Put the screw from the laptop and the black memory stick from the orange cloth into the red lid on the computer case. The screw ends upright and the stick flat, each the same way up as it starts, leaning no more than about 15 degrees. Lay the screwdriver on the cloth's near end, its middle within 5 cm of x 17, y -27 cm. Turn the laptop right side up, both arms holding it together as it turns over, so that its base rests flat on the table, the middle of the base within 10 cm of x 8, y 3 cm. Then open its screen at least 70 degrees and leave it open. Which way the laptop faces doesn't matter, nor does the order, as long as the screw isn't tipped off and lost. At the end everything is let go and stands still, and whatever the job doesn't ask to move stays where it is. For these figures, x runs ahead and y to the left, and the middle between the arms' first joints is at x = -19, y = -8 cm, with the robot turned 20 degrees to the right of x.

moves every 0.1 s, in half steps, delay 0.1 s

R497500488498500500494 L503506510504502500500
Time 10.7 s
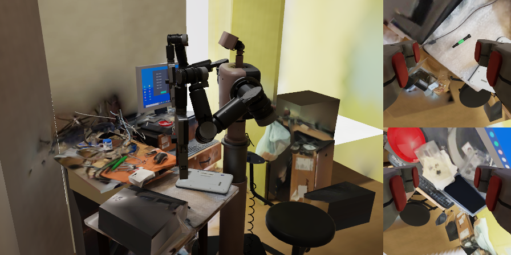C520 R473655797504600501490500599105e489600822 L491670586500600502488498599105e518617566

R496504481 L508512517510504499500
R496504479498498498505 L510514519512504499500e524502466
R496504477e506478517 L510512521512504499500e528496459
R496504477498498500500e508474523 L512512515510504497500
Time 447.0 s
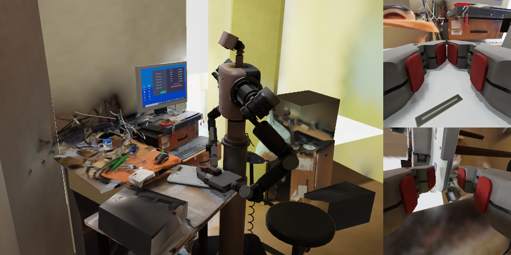C520 R535721692500547412500588547046e574663828 L512715677435505576576500565012e610660591

hold
hold
hold
hold
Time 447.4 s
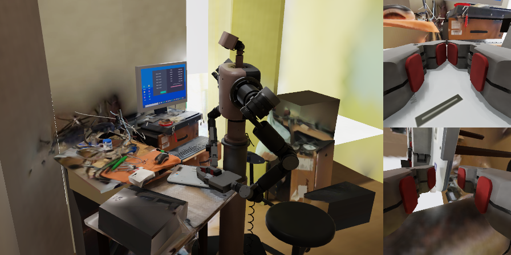C520 R535721692500547412500588547046e574663828 L512715677435505576576500565012e610660591

hold
hold
hold
hold
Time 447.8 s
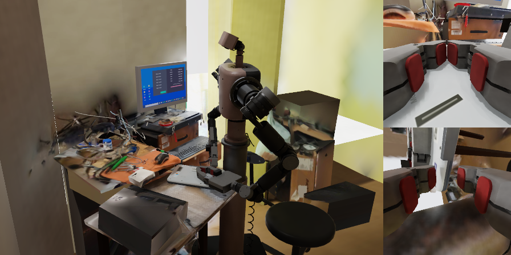C520 R535721692500547412500588547045e574663828 L512715677435505576576500565012e610660591

hold
hold
hold
hold
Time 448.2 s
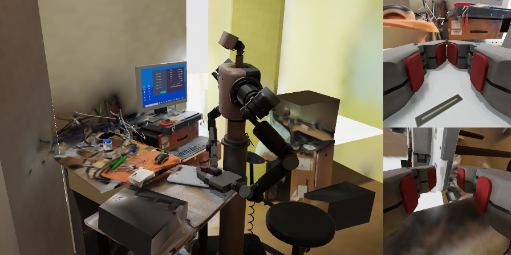C520 R535721692500547412500588547045e574663828 L512715677435505576576500565012e610660591

hold
hold
hold
hold
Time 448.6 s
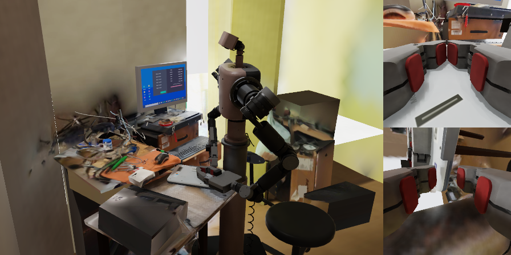C520 R535721692500547412500588547045e574663828 L512715677435505576576500565012e610660591

hold
hold
L500498502
L500494500
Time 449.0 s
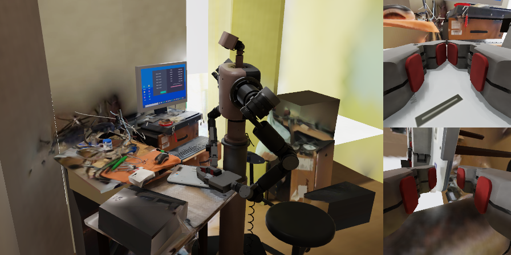C520 R535721692500547412500588547044e574663828 L512715677435505576576500565012e610660591

L500492500
L500492500
L500494500
hold
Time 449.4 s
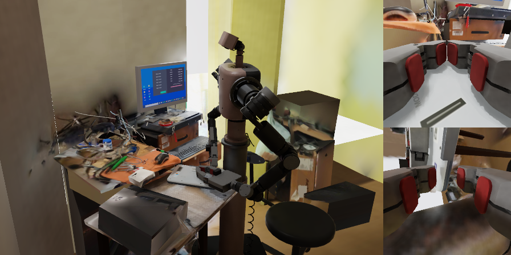C520 R535721692500547412500588547044e574663828 L512714677434505575575500566012e611660590

hold
hold
hold
hold
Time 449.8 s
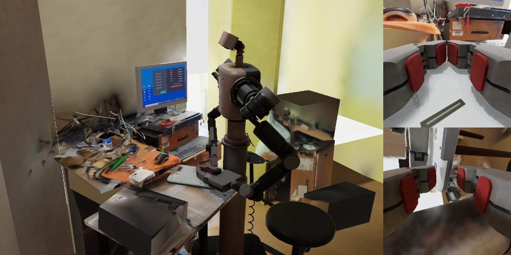C520 R535721692500547412500588547044e574663828 L512714677434505575575500566012e611660590

hold
hold
hold
hold
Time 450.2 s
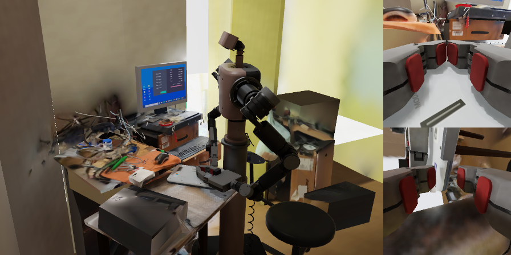C520 R535721692500547412500588547044e574663828 L512714677434505575575500566012e611660590

hold
hold
hold
hold
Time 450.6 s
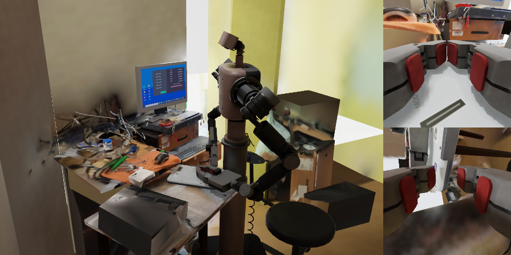C520 R535721692500547412500588547045e574663828 L512714677434505575575500566012e611660590

hold
hold
hold
hold
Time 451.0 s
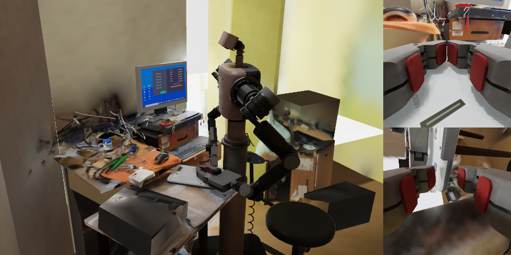C520 R535721692500547412500588547045e574663828 L512714677434505575575500566012e611660590

hold
hold
hold
hold
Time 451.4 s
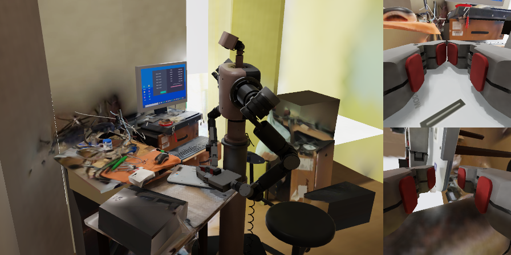C520 R535721692500547412500588547046e574663828 L512714677434505575575500566012e611660590

hold
hold
hold
hold
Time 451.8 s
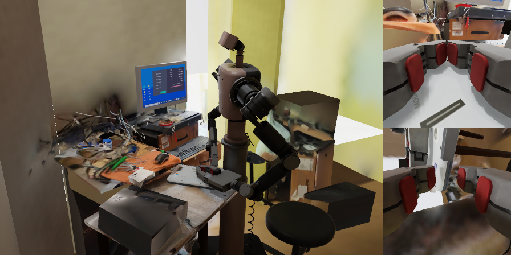C520 R535721692500547412500588547046e574663828 L512714677434505575575500566012e611660590

hold
hold
hold
hold
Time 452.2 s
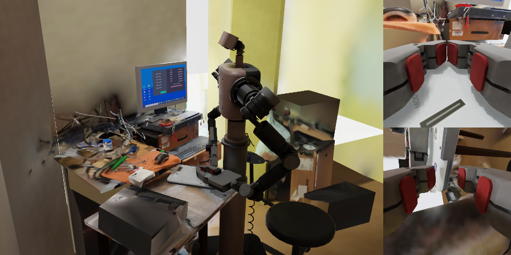C520 R535721692500547412500588547046e574663828 L512714677434505575575500566012e611660590

hold
hold
hold
hold
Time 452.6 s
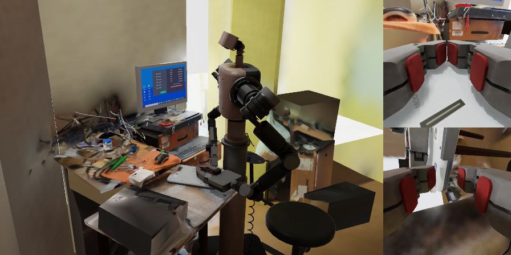C520 R535721692500547412500588547046e574663828 L512714677434505575575500566012e611660590

hold
hold
hold
hold
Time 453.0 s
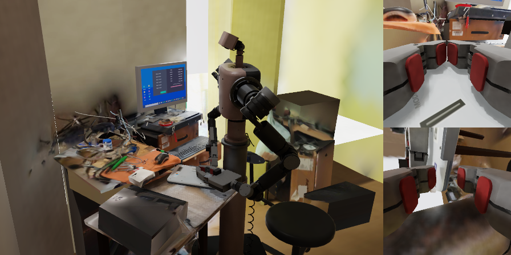C520 R535721692500547412500588547046e574663828 L512714677434505575575500566012e611660590

hold
hold
hold
hold
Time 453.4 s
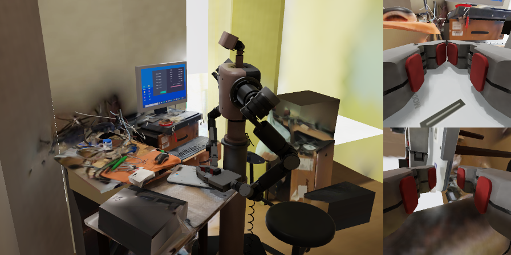C520 R535721692500547412500588547045e574663828 L512714677434505575575500566012e611660590

hold
hold
hold
hold
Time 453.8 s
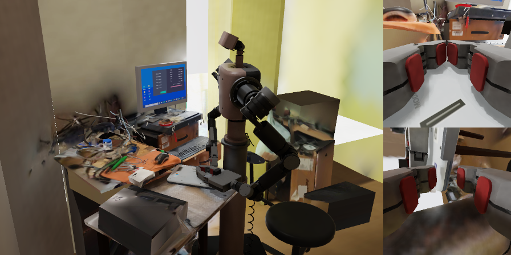C520 R535721692500547412500588547045e574663828 L512714677434505575575500566012e611660590

hold
hold
hold
hold
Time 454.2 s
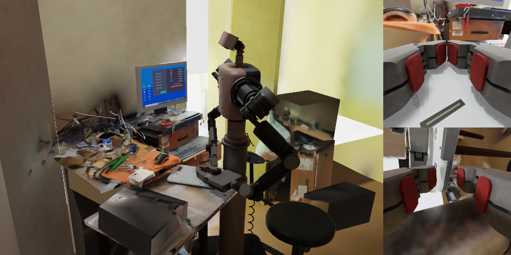C520 R535721692500547412500588547043e574663828 L512714677434505575575500566012e611660590

hold
L500500500500500500509
L500500500500500500509
hold
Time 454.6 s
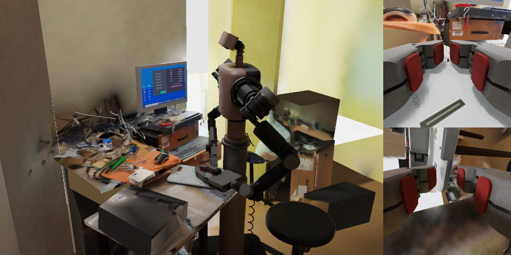C520 R535721692500547412500588547044e574663828 L512714677434505575575500566018e611660590

hold
hold
hold
hold
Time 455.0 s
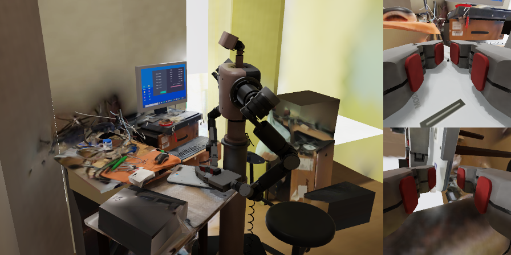C520 R535721692500547412500588547044e574663828 L512714677434505575575500566019e611660590

hold
hold
hold
hold
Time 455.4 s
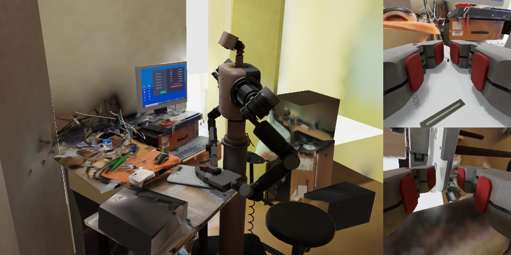C520 R535721692500547412500588547044e574663828 L512714677434505575575500566020e611660590

hold
hold
hold
hold
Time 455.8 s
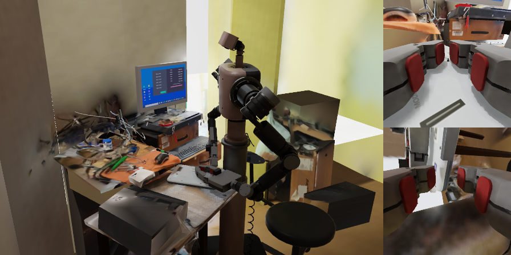C520 R535721692500547412500588547046e574663828 L512714677434505575575500566019e611660590

hold
hold
hold
hold
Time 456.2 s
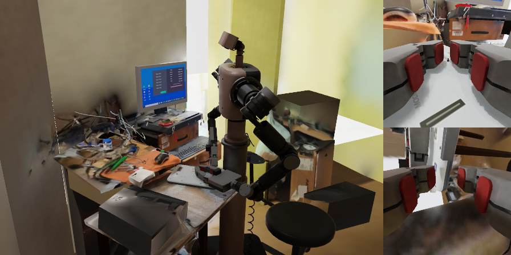C520 R535721692500547412500588547046e574663828 L512714677434505575575500566020e611660590

hold
hold
hold
hold
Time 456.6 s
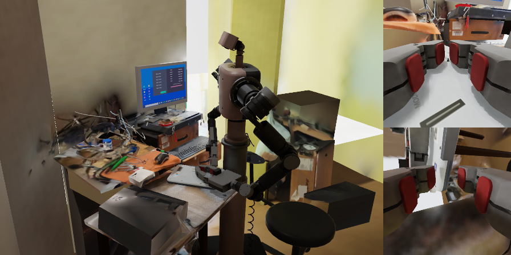C520 R535721692500547412500588547047e574663828 L512714677434505575575500566019e611660590

hold
hold
hold
hold
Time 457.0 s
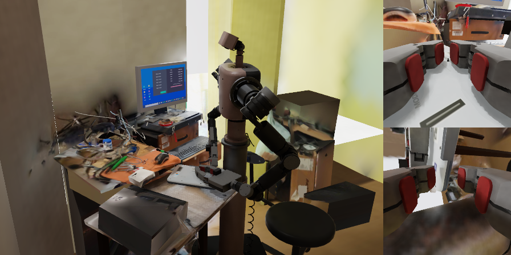C520 R535721692500547412500588547047e574663828 L512714677434505575575500566020e611660590

hold
hold
hold
hold
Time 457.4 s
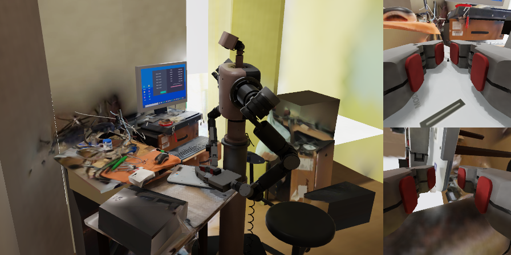C520 R535721692500547412500588547046e574663828 L512714677434505575575500566020e611660590

hold
hold
hold
hold
